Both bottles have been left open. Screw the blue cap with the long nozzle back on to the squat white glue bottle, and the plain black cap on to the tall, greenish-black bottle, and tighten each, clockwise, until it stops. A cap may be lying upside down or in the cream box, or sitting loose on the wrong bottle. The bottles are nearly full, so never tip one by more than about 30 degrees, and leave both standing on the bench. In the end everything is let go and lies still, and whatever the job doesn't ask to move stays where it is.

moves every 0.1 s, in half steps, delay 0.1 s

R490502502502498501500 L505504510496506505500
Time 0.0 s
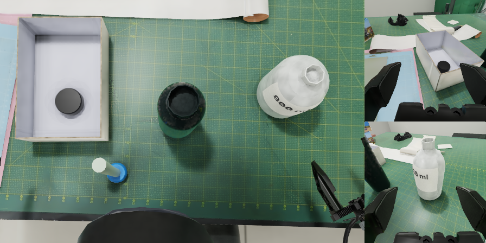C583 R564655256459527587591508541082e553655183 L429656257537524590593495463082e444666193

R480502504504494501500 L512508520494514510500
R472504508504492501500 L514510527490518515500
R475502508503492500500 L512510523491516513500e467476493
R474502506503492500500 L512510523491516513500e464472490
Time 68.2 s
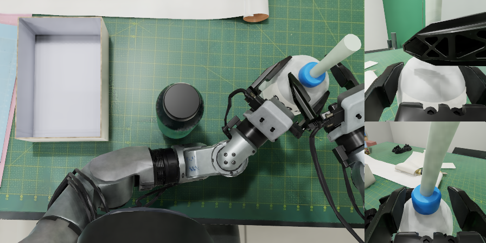C583 R551651288457519588590501544057e577633201 L556659285569486571571499430074e479658245

hold
R497498497500482500500
R495494496500466500500
R500494497501458498500
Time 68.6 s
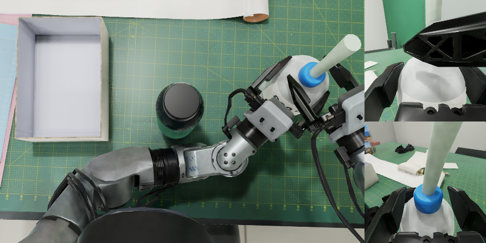C583 R551650287451519585587501550057e577633202 L556659285569486571571499430074e479658245

R500500494498456499500
R501506496498456499500
R502510494497456497500
R504512493497456497500
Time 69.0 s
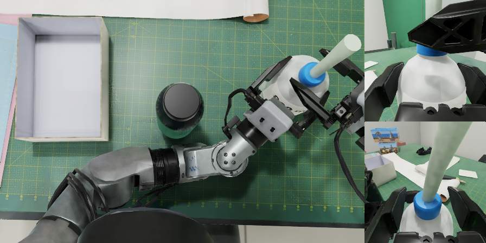C583 R549648287429516569570501572057e578634209 L556659285569486571571499430074e479658245

R503516490495456496500
R503514490495454496500
R505518488495456496500
R506518492494472495500
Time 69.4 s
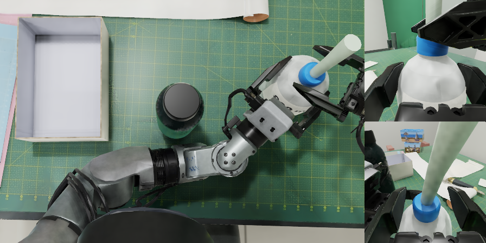C583 R548647286413515546546500589057e577636218 L556659285569486571571499430074e479658245

R508518494493488496500
R505512494495498496500
R501504498
hold
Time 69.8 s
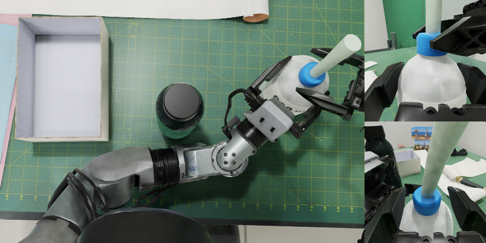C583 R549650285409517538539502592057e576637223 L556659285569486571571499430074e479658245

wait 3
L502504501
hold
R500500500500500500460
R500500500500500500460
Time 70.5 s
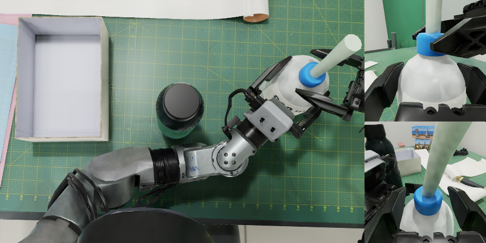C583 R549650285409518538538502592051e576637223 L556659285569486571571499430074e479658245

R500500500500500500460
R500500500500500500466
R500500500500500500466
R500500500500500500466
